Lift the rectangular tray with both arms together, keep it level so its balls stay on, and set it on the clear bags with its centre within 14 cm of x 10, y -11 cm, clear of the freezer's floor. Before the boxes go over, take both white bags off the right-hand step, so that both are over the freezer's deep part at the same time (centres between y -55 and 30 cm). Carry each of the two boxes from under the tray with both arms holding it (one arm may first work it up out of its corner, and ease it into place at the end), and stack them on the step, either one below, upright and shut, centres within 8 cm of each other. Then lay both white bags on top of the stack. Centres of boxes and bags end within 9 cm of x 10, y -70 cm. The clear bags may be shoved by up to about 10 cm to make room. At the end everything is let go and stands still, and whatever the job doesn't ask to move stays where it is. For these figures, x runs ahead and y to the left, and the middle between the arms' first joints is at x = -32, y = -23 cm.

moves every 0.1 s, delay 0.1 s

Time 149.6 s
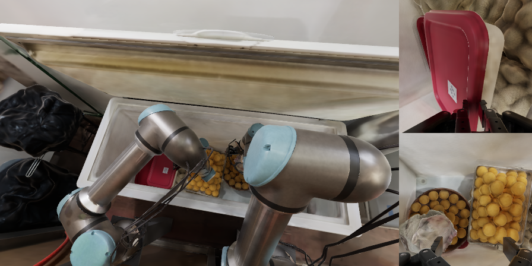C568 R532750308484598492403486517087 L436799302437572470577562486019

L516504500
L514504499
L512505499
L510505499
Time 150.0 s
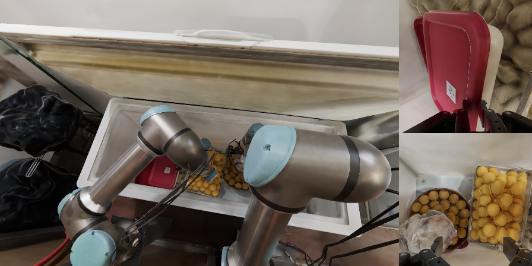C568 R532750308484598492403486517087 L439800303437572470577562487019

L509506499
L508506499500500499490
L507506499
L507505499
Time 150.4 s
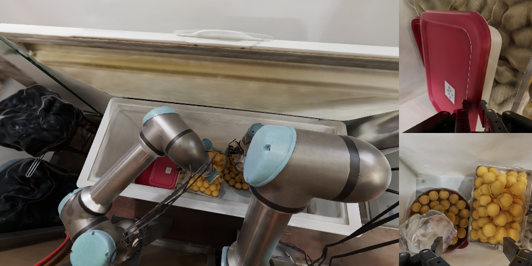C568 R532750308484598492403486517087 L441801302437572470577562487019

L507505499
L506504499
L505504499500500498490
L505504499
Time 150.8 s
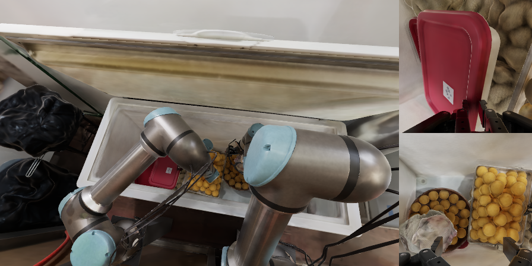C568 R532750308484598492403486517087 L442802302438572470578562486020

L504504499499500497490
L504504499
L503504499
L503504499
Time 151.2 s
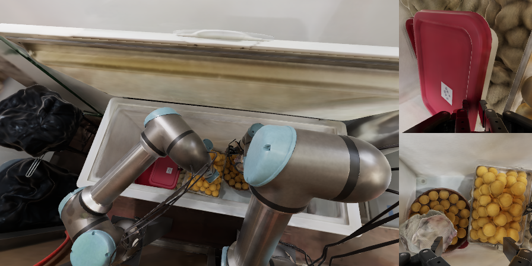C568 R532750308484598492403486517087 L442803302439573470579560486020

L503504499500499498490
L503504500
L503504500500500497490
L502504500
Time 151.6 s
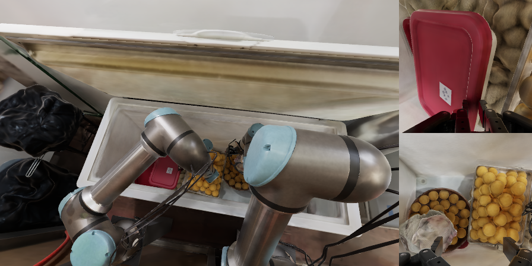C568 R532750308484598492403486517087 L443804302440574469580559486020

L501503499
L501502499
L501502499500500499518
L500501499499499500518
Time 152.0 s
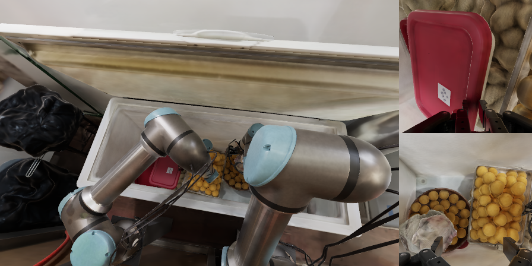C568 R532750308484598492403486517087 L443805302441575470580558486020

L500501499499499500519
L500501499499499500518
L500500499500500500517
hold
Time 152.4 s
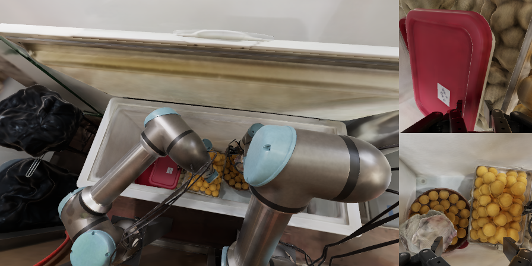C568 R532750308484598492403486517087 L443805302441575469581558486037

hold
hold
hold
hold
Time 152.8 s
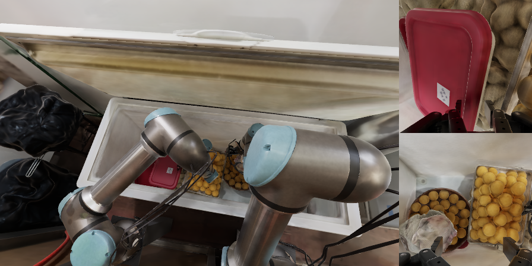C568 R532750308484598492403486517087 L443805302441575469581557486038

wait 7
R494501500 L501498501
R488502500499499501500 L503495502
R482503500498499502500 L505492503
R478504500498499503500 L507490504
R478505500497499504500 L507489504
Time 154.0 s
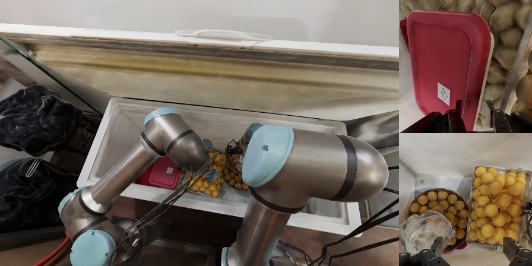C568 R530750308483598491403485517087 L444804302441575469581557486038

R477505500497499504500 L507488504499500499540
R476505500497499504500 L506488504499500499540
R476505500497499504500 L505487504499500498540
R475505500497499504500 L504487504499499498540
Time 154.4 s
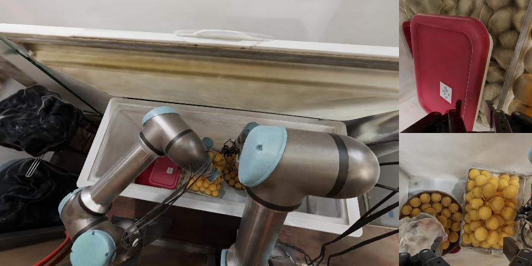C568 R525752308480597489403482517087 L446801303442575469581557486043

R475506499497500504500 L504486504499499498540
R475506499497500504500 L504486504499499497526
R475506499498500504500 L504486504499500497512
R475506499498499504500 L503486504499500497510
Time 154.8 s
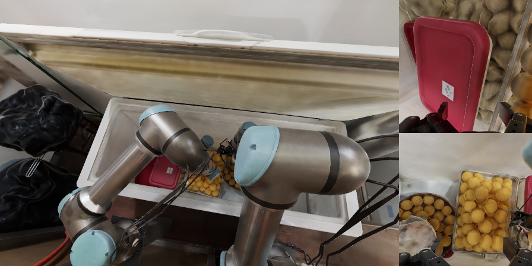C568 R519753308477596486404480517087 L447798305443576469582556486081

R475506500498499504500 L499488504499500496500
R475506500498499504500 L496490503499500495500
R475507500497500503500 L492492503499500494500
R475507499497500503500 L490493503498500493500
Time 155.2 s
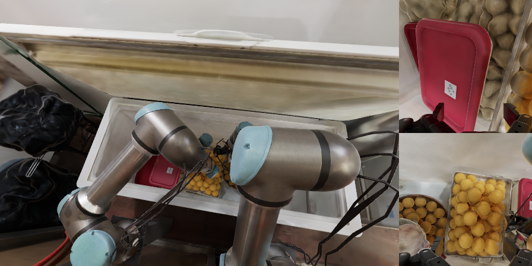C568 R513754308474595485404477517087 L447795305445577468584553485088

R475507499497500503500 L489494503498499492500
R475507499498500503500 L489494503498499492500
R475507499498500503500 L488494502498499492500
R476507499498499503500 L489494502498500492500
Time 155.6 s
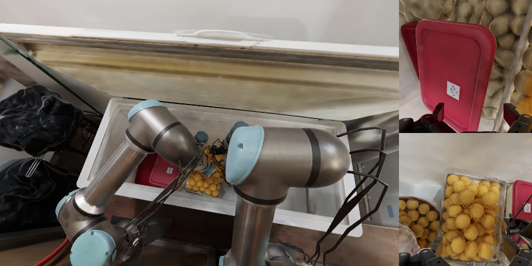C568 R507756308472594483405475517087 L444793306450580467587547485088

R476507499498500503500 L488495502498500492500
R476508499498500503500 L488495502498500492500
R476508499498500503500 L488496502498500492500
R476508499498500502500 L487496502498500492500
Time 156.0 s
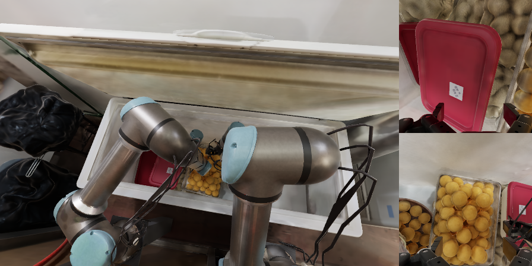C568 R501757308470593481405473517087 L441792307456583466590541484088

R476509499498500502500 L487496502498500492500
R476509499498500502500 L487496502498499492500
R476509499498500502500 L487496502498499492500
R476508499498500502500 L487496502498499492500
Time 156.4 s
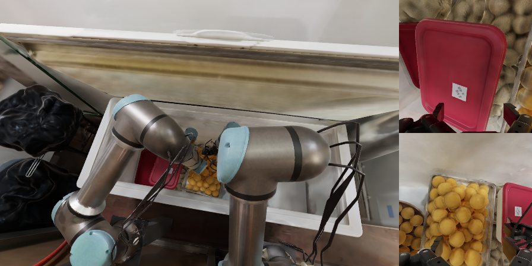C568 R496759308468593480406471518087 L438791307461585464592535483088

R476509499498500502500 L487496502498500492500
R476509499 L488497502498500492500
R476510499498500502500 L488497502498500492500
R476510499 L488497502498500492500
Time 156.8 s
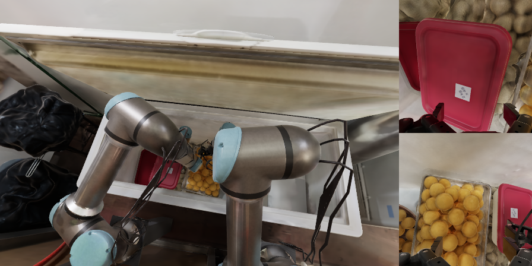C568 R490761307467592478406470518087 L435790308467587463594529483088

R476510499498501502500 L487497502498500492500
R476510499 L487497502498500492500
R476510499 L487496501498500492500
R477510499499501502500 L488496501498500492500
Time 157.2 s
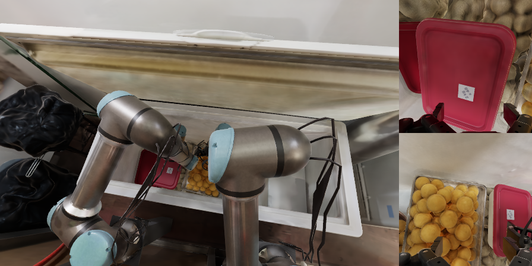C568 R484764307465591477407469519087 L432789308473588461596522483088

R477510499 L488497501498500492500
R477510499 L488498501498500492500
R477511499 L488499502498500492500
R477511499499501501500 L488499502498500492500
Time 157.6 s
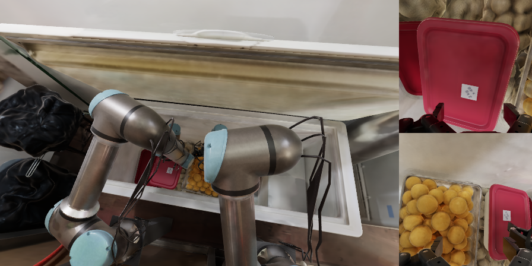C568 R479766307464590477407468520087 L429789309478589460597516482088

R477511499 L488499501498500492500
R477511499 L488499501498500492500
R477511499499501501500 L488499501498500492500
R477511499 L488499501498500492500
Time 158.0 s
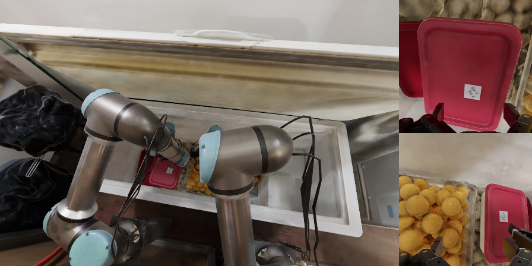C568 R474769307463590476408468521087 L426788309484590459598509482088

R477511499 L488500501498500492500
R477511498499501501500 L488501501498500492500
R477512498 L489502501498500492500
R477512498 L489502501498500492500
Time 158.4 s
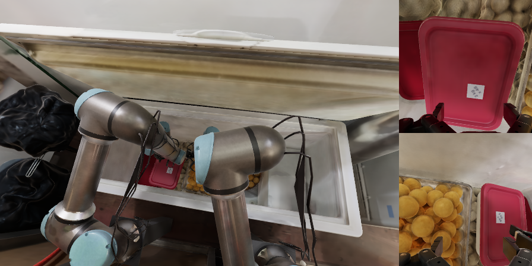C568 R468771306463590476408467522087 L424788310490590457598502482088

R477512499498501501500 L488503500497500492500
R477511499 L488504500497500492500
R477511499 L488504500497500492500
R478511498 L488504499497500492500
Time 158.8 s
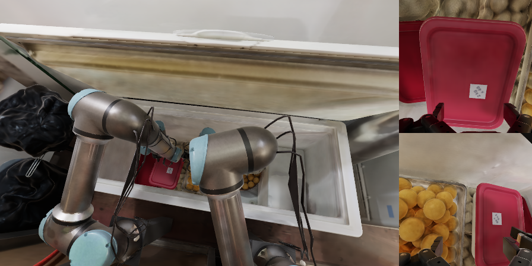C568 R463774306462589476408467523087 L421788310496590456598495482088

R478512498 L488504499497500492500
R478512498499501501500 L488505499497500492500
R477512499 L488506499497501492500
R477512499 L489506499498501492500
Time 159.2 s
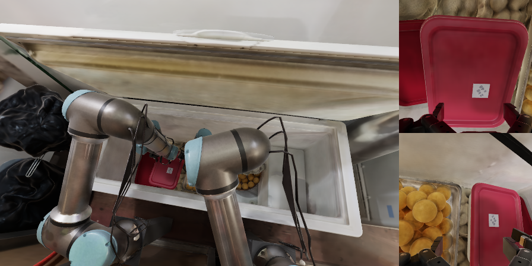C568 R458777306461589475409467523087 L418789310502589454598489482088

R477512499 L489506499498501492500
R477512499499501501500 L489506499497501492500
R478513499 L488507499497500492500
R479512499 L489506499497500493500
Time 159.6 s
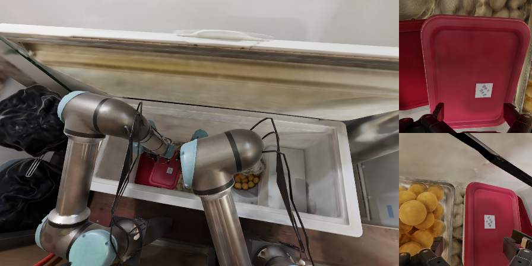C568 R452780306461588475409466524087 L415790310507588452596482481088

R480513498 L489507499497500493500
R481514498 L489508499497501492500
R481515498 L488508498497501492500
R481515499 L488509498497501491500
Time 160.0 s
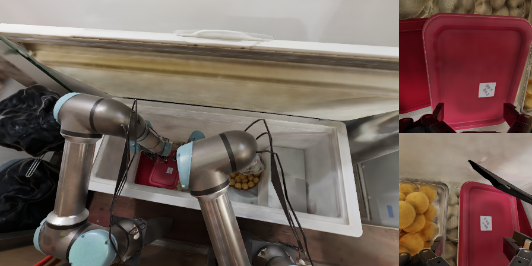C568 R448783305460588474409466525087 L413792311512586450595476481088

R481515499499501500500 L488509498497501491500
R482515499 L488509498497501492500
R483514499 L489508499497501492500
R486512499 L491507499498500493500
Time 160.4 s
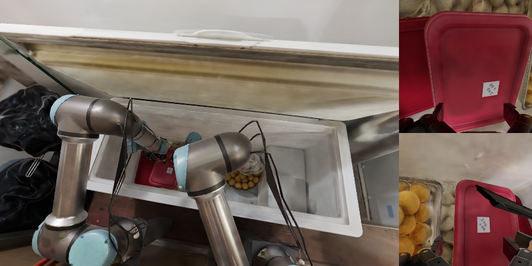C568 R443786305460588474409466526087 L410794310518584448593468481088

R488511499 L492506499498500494500
R489511499 L492506498498500494500
R490510499 L492506498498500495500
R491510499 L493506498498501495500
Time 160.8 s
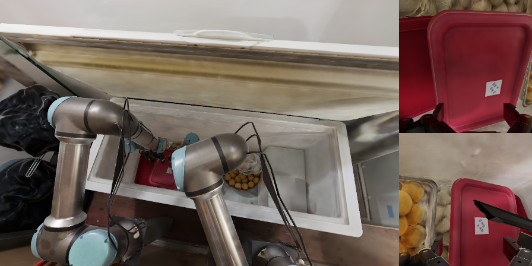C568 R440789305460588474409466526087 L408795311522582447591463481088

R492509499 L493505498498501495500
R493509499 L494505499498501495500
R493508499 L495505499498500496500
R494507499 L495504499498500496500
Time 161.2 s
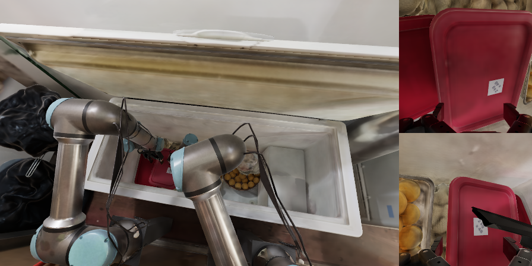C568 R439791305460588474409466526087 L406796311525580446589459480088

R494506499 L496504498498500497500
R495506499 L496504498498500497500
R495505499 L496504498499500497500
R495505499 L497503498
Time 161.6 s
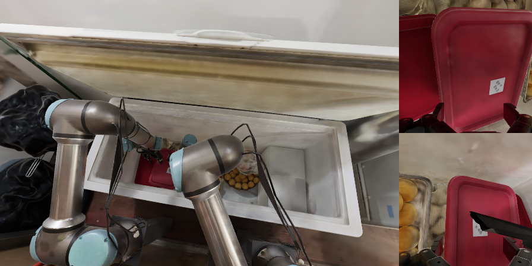C568 R437793305460588474409466526087 L405797311527579445588457481088

R496504499 L497503498
R496504500 L497503498499500498500
R496504500 L497503499
R497504500 L497503499499500498500
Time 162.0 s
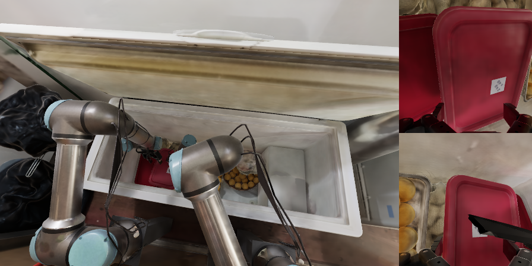C568 R436794304460588474409466526087 L404797310528578444587455481088

R497504499 L498503499
R497504499 L498503498499500498500
R497504499 L498503498
R496504499 L498503498499500498500
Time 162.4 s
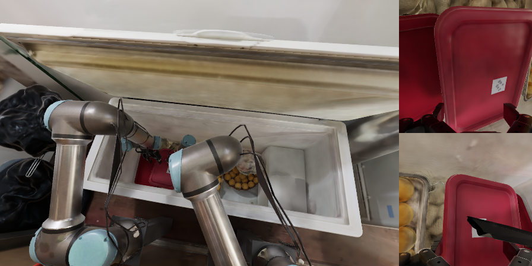C568 R436794304460588474409466526087 L404797311529578444587454481088

R496503500 L498503498
R496503500 L498502499499500498500
R497503500 L498502499
R498502499 L498502499
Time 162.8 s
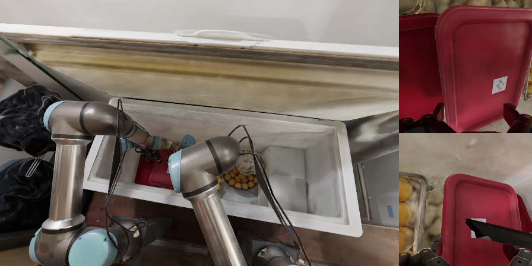C568 R435795304460588474410466526087 L403798311530577444586453481088

R499502499 L499502498
L499501498
L500501498
hold
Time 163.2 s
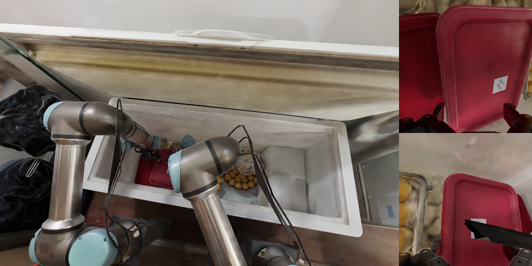C568 R435796304460588474409466526087 L403798310530577443586452481088

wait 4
R501504500501500501500 L500504500
R501509500 L501508500501499499500
R502515500502501502500 L501514500
R503519501503501502500 L501518500502498497500
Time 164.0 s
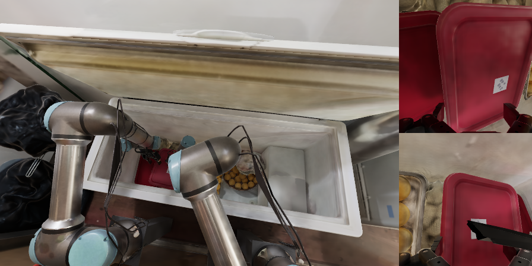C568 R435797304459588474410466526087 L403799310531576443586452482088

R504522502503502502500 L500520500502498497500
R503523502504502503500 L501522499502498496500
R503524502504502503500 L502523499502498496500
R502521501503502503500 L502520499501498496500
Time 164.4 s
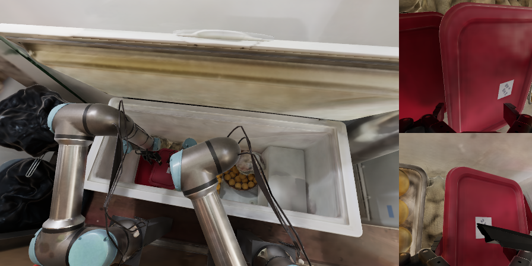C568 R435802304457588477411463526087 L403804310534576445585450482088

R499519502503501504500 L505518499501499495500
R497517502502501505500 L506516499500499494500
R495517502502501507500 L508514498499499493500
R494516502502501507500 L509514498498499493500
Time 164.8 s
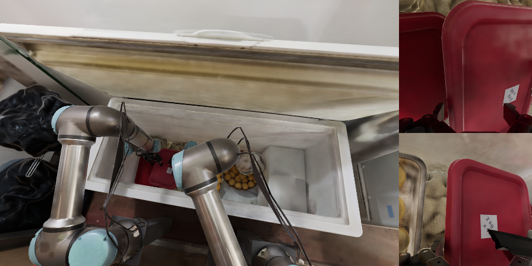C568 R435806304454587480412460526087 L404808309537575446583447483088

R495512502502501506500 L507510498498499494500
R497508502501500504500 L505507499499500496500
R498505501501500502460 L503504500500500498460
R499503501500500501460 L502502500500500499460
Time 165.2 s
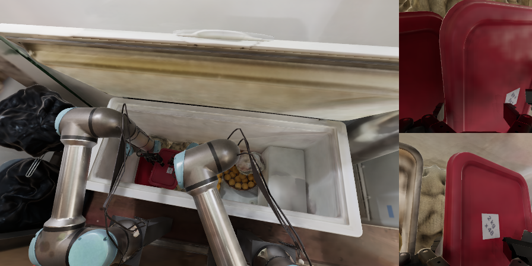C568 R433810305450585481414455526087 L406811309541573445580442484088

R499501501500500501460 L502501500500500500460
hold
R498500501500500501460 L503499500500500499460
R498495500500500501460 L503499500499500499460
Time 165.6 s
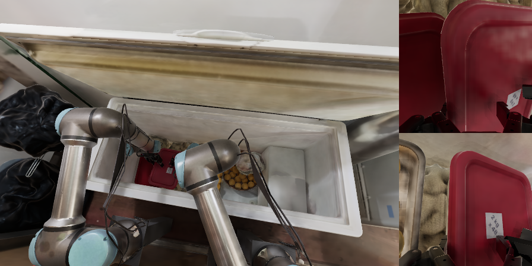C568 R434811305450584481415455526071 L405812309541573445580443484070

R497495501500500501460 L503499499500500499460
R496495501500500501460 L504499499500500499460
R497490501 L505493499500500499460
R498484501 L505488499
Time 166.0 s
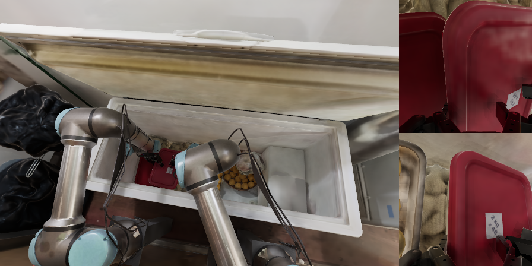C568 R434811304450584481415455526071 L405812309541573445580442484069

R499479501 L506482499
R499474502 L507477501
R500472503 L507475501
R500475503 L507478501
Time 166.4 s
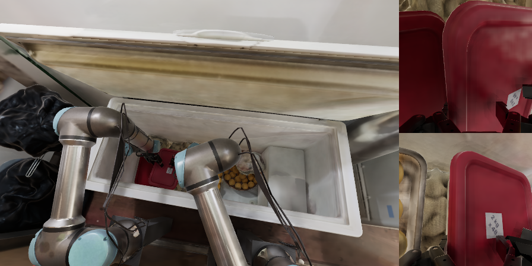C568 R435807304450584481415455527071 L406808308541573445580442484069

R500474502 L507478501
R500474502 L507477500
R500473502 L507476500
R499475502 L506478501
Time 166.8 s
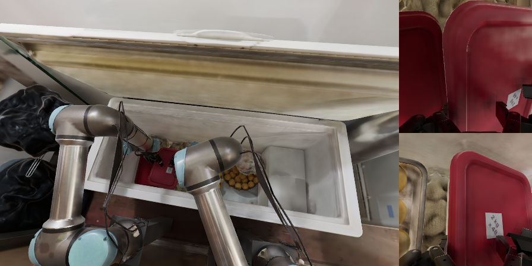C568 R436802304450584481415455527071 L407804308541573445580442484069

R498481503 L506484501
R498486503 L505489501
R497490503 L504493501
R497492503 L504495501
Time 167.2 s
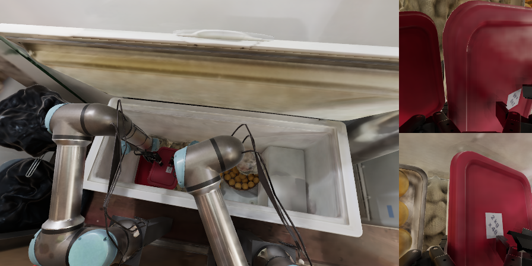C568 R436799304450584481415455527071 L407800308541573445580442484069

R497493503 L504496501
R497494503 L504497501
R496494503 L504497501
R496495503 L503497501
R496495503 L503497501
R496495503 L503498501
R496495503 L503498501
R496495503 L503498501
R496495503 L503498501
R496495503 L503498501
R496495503 L503498501
R499489503 L506493501
R502484503501499500490 L510488501
R506479503 L513483500499499499490
R508476503 L515480500
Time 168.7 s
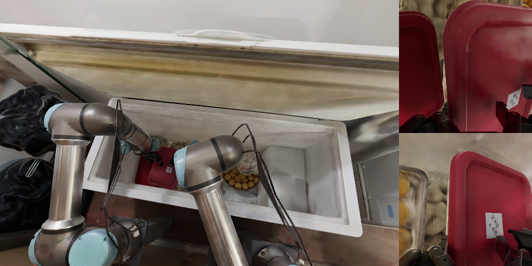C568 R437797304450584481414455526071 L408798308542573445580442484069

R508476503 L515479500500499498490
R509475503501499500490 L516479500
R509475503 L516479501500499498490
R510475503 L517479501
